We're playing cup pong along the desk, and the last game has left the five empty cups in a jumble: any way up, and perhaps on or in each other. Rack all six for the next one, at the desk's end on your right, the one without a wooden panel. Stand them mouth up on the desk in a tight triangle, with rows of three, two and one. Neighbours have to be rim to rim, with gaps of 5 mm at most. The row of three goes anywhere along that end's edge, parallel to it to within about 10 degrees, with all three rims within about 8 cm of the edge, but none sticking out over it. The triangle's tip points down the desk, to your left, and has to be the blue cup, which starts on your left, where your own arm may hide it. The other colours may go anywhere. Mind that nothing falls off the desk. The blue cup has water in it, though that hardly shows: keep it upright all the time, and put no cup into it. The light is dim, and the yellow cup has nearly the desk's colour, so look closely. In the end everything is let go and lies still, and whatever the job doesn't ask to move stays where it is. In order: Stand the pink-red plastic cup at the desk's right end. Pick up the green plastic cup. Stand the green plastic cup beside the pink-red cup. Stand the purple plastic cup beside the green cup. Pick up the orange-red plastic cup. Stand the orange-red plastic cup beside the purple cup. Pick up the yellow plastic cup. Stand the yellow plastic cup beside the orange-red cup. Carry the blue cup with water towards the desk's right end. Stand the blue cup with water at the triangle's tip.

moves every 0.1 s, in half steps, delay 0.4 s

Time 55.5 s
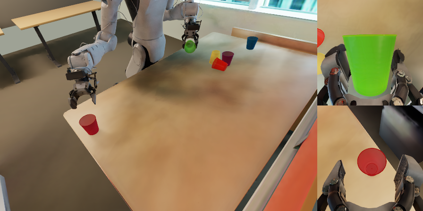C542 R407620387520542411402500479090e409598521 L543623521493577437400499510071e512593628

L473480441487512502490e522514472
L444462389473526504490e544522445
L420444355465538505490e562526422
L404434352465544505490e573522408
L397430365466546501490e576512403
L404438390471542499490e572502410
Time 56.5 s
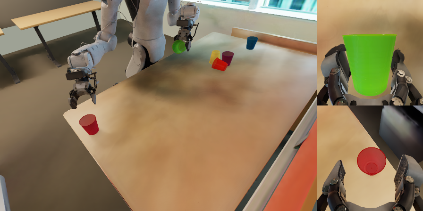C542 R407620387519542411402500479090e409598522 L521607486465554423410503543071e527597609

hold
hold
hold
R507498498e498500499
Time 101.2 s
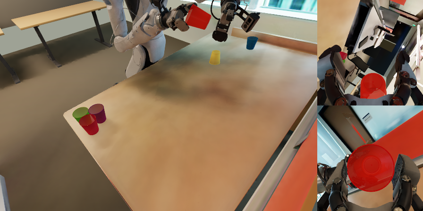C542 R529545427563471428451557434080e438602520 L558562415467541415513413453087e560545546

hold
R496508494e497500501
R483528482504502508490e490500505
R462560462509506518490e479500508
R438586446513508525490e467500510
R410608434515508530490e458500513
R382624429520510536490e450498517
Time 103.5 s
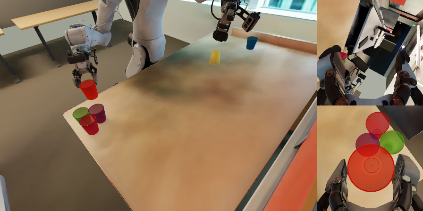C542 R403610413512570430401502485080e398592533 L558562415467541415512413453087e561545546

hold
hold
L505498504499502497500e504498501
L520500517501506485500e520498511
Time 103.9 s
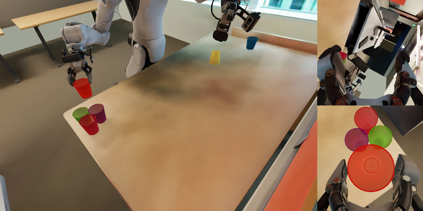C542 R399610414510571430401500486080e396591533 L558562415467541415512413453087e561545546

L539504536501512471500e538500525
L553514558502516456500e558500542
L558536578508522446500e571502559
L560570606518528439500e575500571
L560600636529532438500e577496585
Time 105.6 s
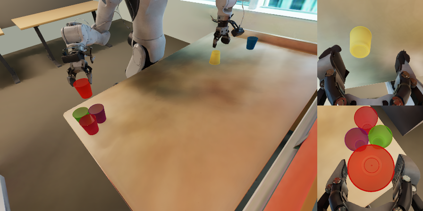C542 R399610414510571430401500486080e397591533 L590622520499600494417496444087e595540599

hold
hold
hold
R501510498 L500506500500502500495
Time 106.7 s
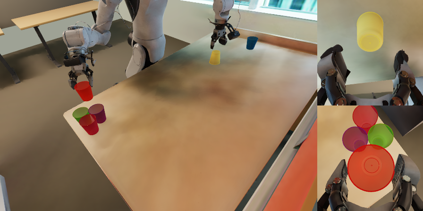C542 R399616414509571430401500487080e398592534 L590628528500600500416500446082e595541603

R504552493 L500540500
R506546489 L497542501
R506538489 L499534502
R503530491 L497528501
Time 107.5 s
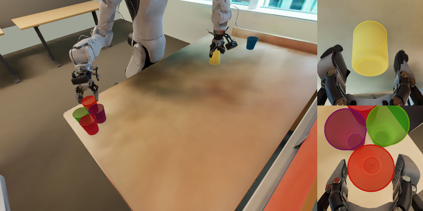C542 R400636411511571431401501486080e401593534 L590643528500600500416500446082e593547599

R500504500500500500508 L498502499500500500486
L499502497500500500486
L501502498500500500486
L500502500500500500486
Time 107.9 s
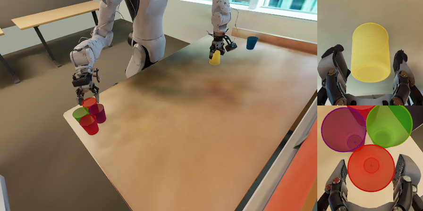C542 R400638410511571430401501486086e402594534 L590645528500600500416500446078e593548599

L500502500500500500486
L500502500500500500493
L500502500500500500493
R501490504 L500490500500500500493
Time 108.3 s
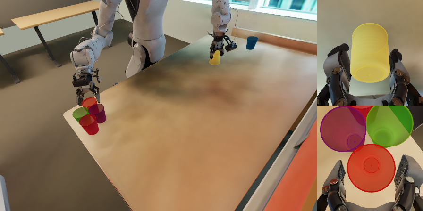C542 R400638410510571430401501486090e402594534 L590645528500600500416500446064e593548599

R499480508 L500478500
R498456518 L500450500
R496440526 L503428499
R494430523 L504416495
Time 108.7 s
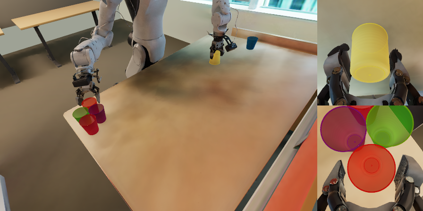C542 R400638411511571430401501486090e402594534 L590645528500600500416500446064e593547599

R495428522 L502416494
R495444515 L501436496
R497462509 L501456496
R498484506 L501478498
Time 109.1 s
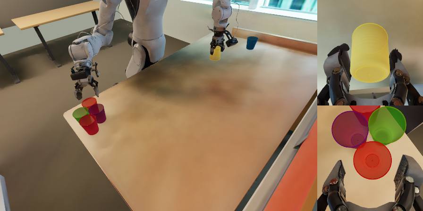C542 R400629414511571431401501486090e401593537 L589636528500600501416501446064e594543601

R499494502 L501488498
L500494500
L500496500
L498496499
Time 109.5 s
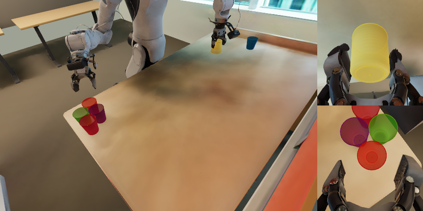C542 R399620417511571430401501486090e399592538 L590625528500600501416501446064e595538603

L498496499
hold
hold
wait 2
L489502494499500504490e499504497
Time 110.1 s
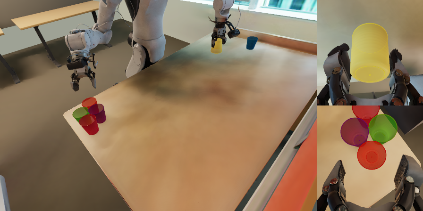C542 R399620417511571430401501486090e399592539 L590625528500600500416500446064e595538603

L458506482496506518490e497514491
L413510463492514535490e494528481
L372508447487518551490e488544473
L339494434481520563490e484556467
L317472422473518575490e475568466
L309442415465516585490e467576466
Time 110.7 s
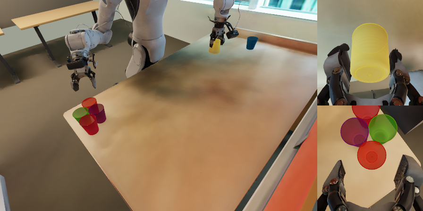C542 R399620417511571430401501486090e399592539 L583625525491600499414491449064e595540602

L318412412461510592490e460582468
L344382410456502595490e453584472
L385362413452492594490e446582478
L432354420453484592490e442578485
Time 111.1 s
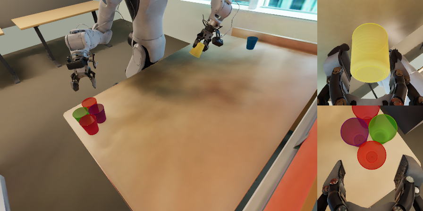C542 R399620417511571430401501486090e399592539 L549620511444582488424444467064e591551596

L477362431457476585490e441572489
L513384443463472574490e443562494
L535410457471472562490e450550498
L539440471480476546490e460536499
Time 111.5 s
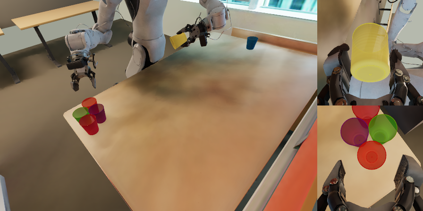C542 R399620417511571430401501486090e399592539 L519588492406512468487401499064e580568590

L528470484489484528490e477522501
L511490493496494511490e489510501
L501500496
hold
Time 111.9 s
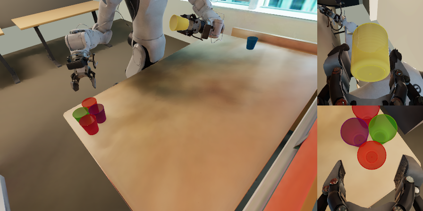C542 R399620417511571430401501486090e399592539 L523569483417467455526406521064e572577589

hold
hold
hold
R508494494498498499500e497500495
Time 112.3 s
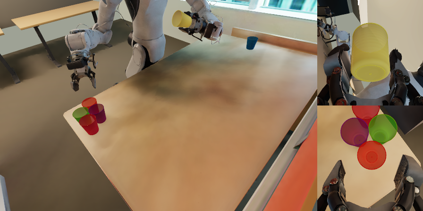C542 R399620417511571430401501486090e399591538 L526566482422459453533409525064e570579589

R531478477492490497500e492498485
R568456455486478497500e483496469
R606434440478466495500e478494453
R642412435472456491500e472490440
R671396443468448487500e467484428
R694384461468442487500e465476417
R712376489468434487500e466466406
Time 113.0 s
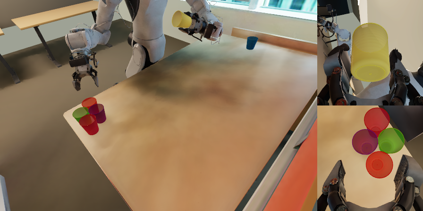C542 R408613411519566427403501476090e396591534 L526566482422459453533409525064e569580589

R725374522468428487500e466456400
R723382557472426484500e467444396
R711398593478422484500e471432396
R689418624485422489500e478420396
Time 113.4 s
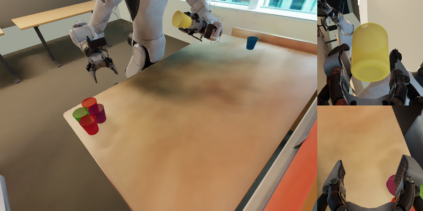C542 R444592402552547429419501441090e390586519 L526566482422459453533409525064e569580589

R661436644492426491500e483408399
R629454657503430492500e490398408
R595472658509434497500e496392417
R565486648515442501500e503386427
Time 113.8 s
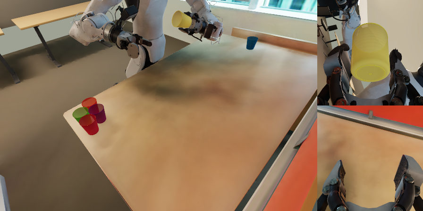C542 R488569416588527461460495408090e384574499 L526566482422459453533409525064e569580589

R539494631520450504500e509382440
R518502611523460506500e514380452
R503502585525470508500e518382464
R493508565528478511500e523388476
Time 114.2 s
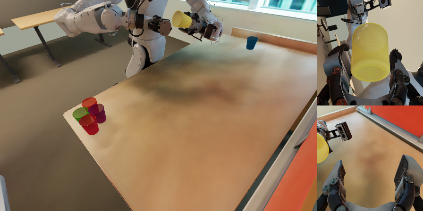C542 R514558451597521513513501401090e382551480 L526566482422459453533409525064e569580589

R488506542525488513500e524398485
R485504525522494511500e523406495
R485500512520500509500e523418499
R487500500516504508500e522430503
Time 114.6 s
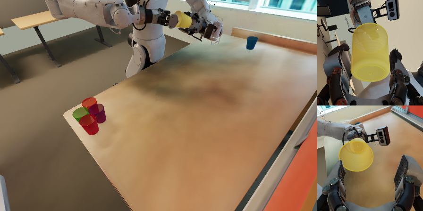C542 R516558471590520539535521409090e385528472 L526566482422459453533409525064e569580589

R489498494513504506500e519444506
R492498493509504505500e515460505
R496498494505502504500e507478504
Re504492501
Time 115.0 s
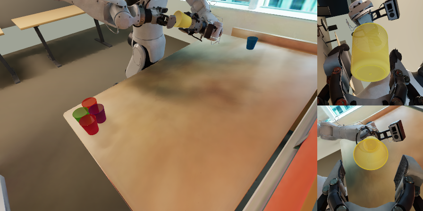C542 R514558474588519543535535413090e389513471 L526566482422459453533409525064e569580589

hold
hold
hold
hold
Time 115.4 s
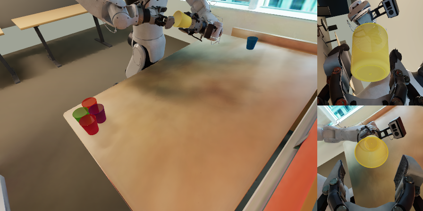C542 R513558473588519543532541415090e392506471 L526566482422459453533409525064e569580589

R507504504
R516510509
R525516519500500500500
R528518522
R524516523499500502500
R520514517
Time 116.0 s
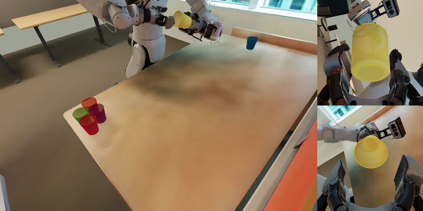C542 R514558473588520542532541414090e393506471 L526566482422459453533409525064e569580589

R516510516e512510489
R513508513e510510489
R511508510
R511508510
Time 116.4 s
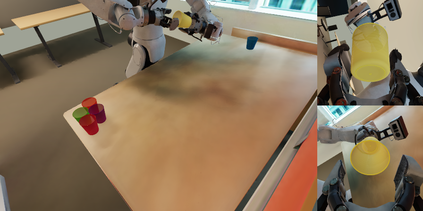C542 R519561477589520541531540414090e395508468 L526566482422459453533409525064e569580589

R508506507
R506504506
R508506507
R508506507
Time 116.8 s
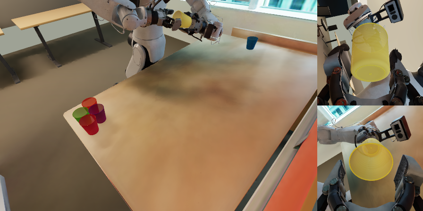C542 R522563479589520542531541414090e398509466 L526566482422459453533409525064e569580589

R503504505500498500493
R501500503500498500493
R500500500500500500486
R500500500500500500486
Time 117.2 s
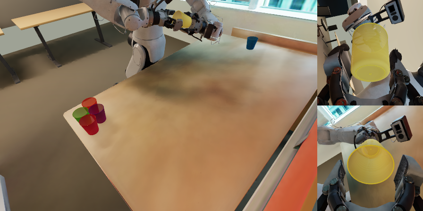C542 R523563480589521542531541414090e400508465 L526566482422459453533409525064e569580589

R500500500501500498486
R500500500501500498486
R500500500500500500493
R500498500500500500493
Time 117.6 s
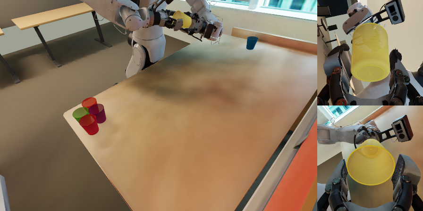C542 R523564480588521542531541414081e400508464 L525566482422459453533409525064e569580589

R500498500500500500493
hold
hold
hold
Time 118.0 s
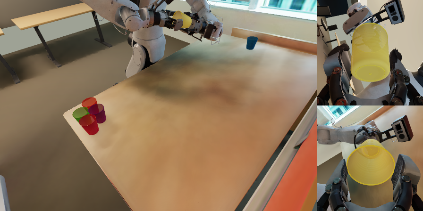C542 R523564480588520542532541414080e400508464 L525566482422459453533409525064e569580589

L500500500500500500514
L500500500500500500514
L500500500500500500511
hold
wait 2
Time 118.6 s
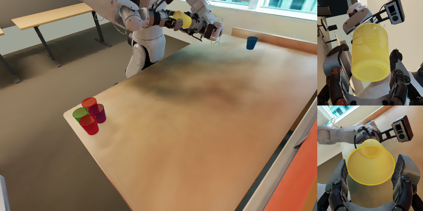C542 R523564480588520542532541414080e400508464 L525566482422459453533409525075e569580589

hold
R491496495 L507504504
R482492490 L514508509
R474484483 L525514515
R471482480 L528516516
R477484482 L523514512
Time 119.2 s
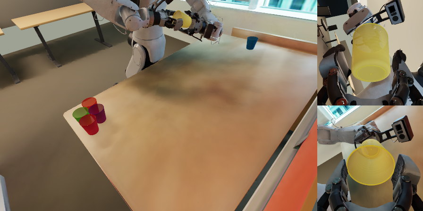C542 R523563480588520542532541414080e400508465 L525566482422459453533409525076e569580589

R484488484 L522512511
R489492488 L520510511
R491494491 L520510509
R492496493 L516508508
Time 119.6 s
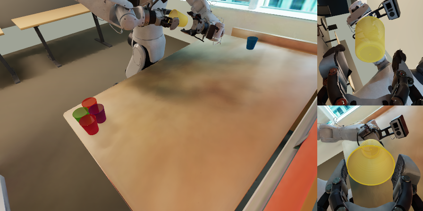C542 R518561477588520543532541414080e394509468 L530569485422459453533409525076e570579591

R494496494 L513508506e513490506
R497498495e491514503 L510508508500498500511e513490504
Re491516501 L508510507501500498511
L510506508501500498507
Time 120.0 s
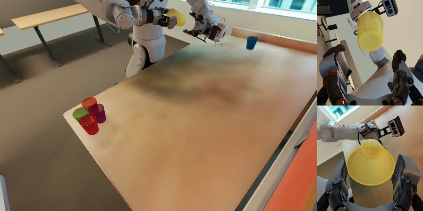C542 R516560476588520542532541414080e392509470 L533570486422459453533409525076e571579592

L509504505
L506502502
hold
hold
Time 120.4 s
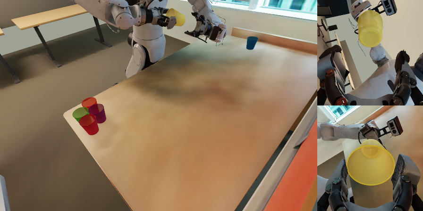C542 R515559475588520542532541414080e391511470 L535571487422458453533409525086e572578593

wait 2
R495508490499502502490e499500502
R483534463497508508490e499496502
R463570427496514518490e502492501
R435602392494520525490e504486501
R399628365491526535490e505482504
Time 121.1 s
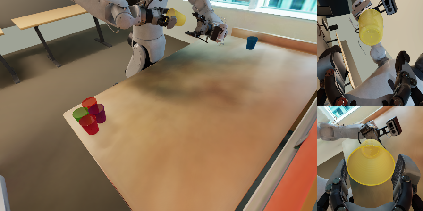C542 R515559475588520542531541414080e391511470 L535572488422459453532409525087e573578593

R358644350488528542490e504478506
R313644347486530548490e506476506
R267636351484530556490e506474508
R232612369484528560490e505474510
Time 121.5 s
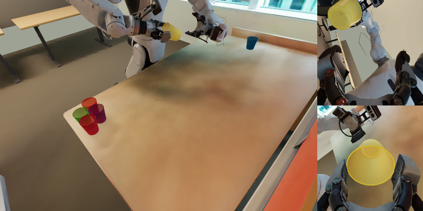C542 R503578455588537529513540409080e391508471 L536572488422459453532409525087e573578593

R209580386485526563490e505474510
R201546411488524561490e505474510
R209512437489522559490e505476510
R235484460492518554490e503476511
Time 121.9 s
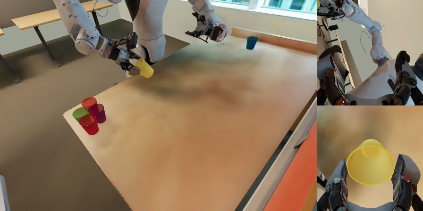C542 R466602429576565509485531406080e392504472 L536572488422459453532409525087e573578593

R280466477494514544490e503482509
R334462487495510534490e502486507
R400474496499506521490e503490505
R460488499499504508490e501496503
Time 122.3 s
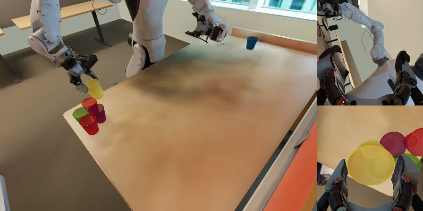C542 R408611412543590494461512409080e393500474 L536572488422459453532409525087e573578593

R491496503
R499500504
hold
hold
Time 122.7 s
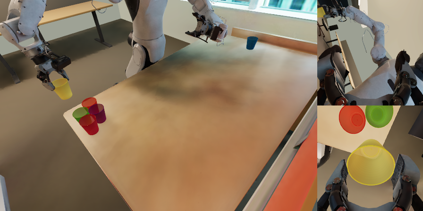C542 R379605410523597489454501411080e393497475 L536572488422459453532409525087e573578593

hold
L502508501501500496500e504496499
L505528497505498485500e516486501
L515560494513496466500e532468504
L535590497519494449500e546452507
L568612504521492435500e557434513
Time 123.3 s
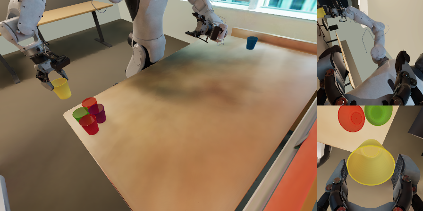C542 R379605410523597489454501411080e393497475 L536572488422459453532409525087e573577593

L610626518523488423500e561420520
L657628535524484415500e561408531
L706618558523480413500e556400542
L747596587523478411500e548394552
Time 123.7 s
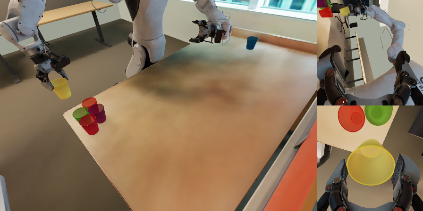C542 R379605410523597489454501411080e393497475 L540586487416486447505402517087e580570595

L775568617523476411500e537394565
L783534645520476414500e524400573
L772504671520476422500e511410580
L747484690518478432500e500422582
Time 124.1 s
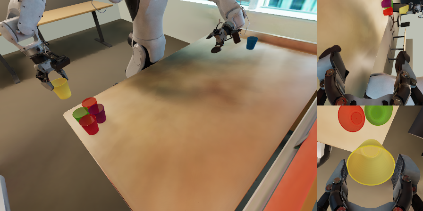C542 R379605410523597489454501411080e393497475 L581614498437550440441420496087e591550603

L709472694517480442500e491436579
L667470688516482453500e484452573
L627472671514484465500e480466565
L589480645511486474500e482478553
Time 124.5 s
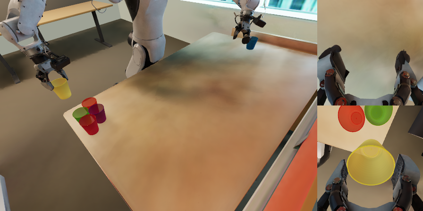C542 R379605410523597489454501411080e393497475 L629618526479579442411460478087e595534615

L557486607508490482500e485486539
L529494564505496491500e490494524
L511498523e497500508
L503500505
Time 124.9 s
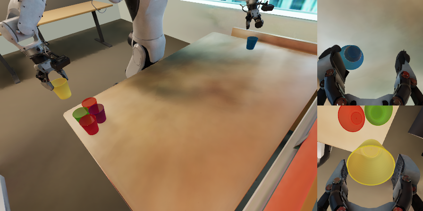C542 R379605410523597489454501411080e393497475 L663612565514586451407495463087e592524630

hold
hold
hold
hold
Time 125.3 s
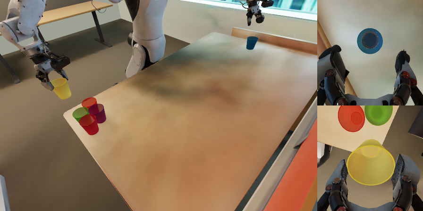C542 R379605410523597489454501411080e393497475 L667611573518587454408499462087e591523633

R500510500 L500508500500500500509
R501520498 L501516498500500500509
R502538501 L503528497500500500505
R504548499 L502536494
R504554501 L501542496
R504554499 L502542494
R504554499 L502542494
